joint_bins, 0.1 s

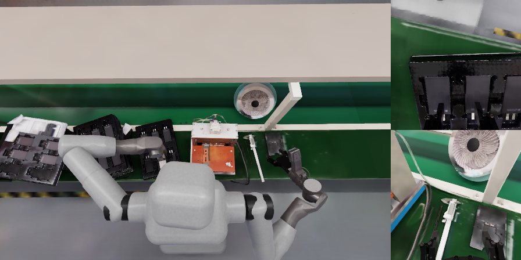R joints -41 16 61 -118 10 24 71, 263 -438 153, 76 32 -57, 38 -93 -1, 70. L joints -93 46 124 -124 15 5 -62, 258 145 49, 0 0 -100, -25 97 0, 49. Camera -7 -34 1206, 36 1 -93, 0 -100 -1

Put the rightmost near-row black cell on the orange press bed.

128 128 128 128 128 128 128 255 129 123 126 130 126 130 128 174
